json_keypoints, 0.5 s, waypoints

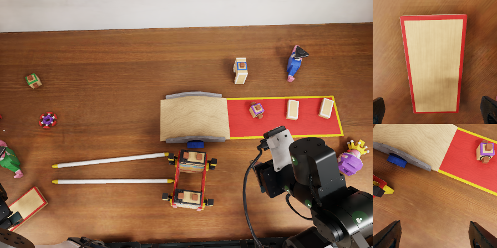R 208 -160 185, 56 24 -79, 39 -92 1, 59. L 127 486 67, 0 -1 -100, 77 64 -1, 84. Camera 66 30 793, 36 -1 -93, -3 -100 0
{"right": {"points": [140.6, -188.6, 279.9, 192.5, -123.9, 184.5, 223.9, -196.8, 185.1]}, "left": {"points": [127.4, 487.1, 186.7, 166.6, 519.4, 66.2, 87.1, 452.5, 67.1]}}

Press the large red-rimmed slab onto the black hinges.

{"right": {"points": [143.0, -186.3, 299.2, 201.0, -117.1, 210.6, 232.1, -190.9, 209.6]}, "left": {"points": [128.8, 490.6, 186.2, 168.1, 524.5, 65.9, 88.1, 456.1, 66.5]}}
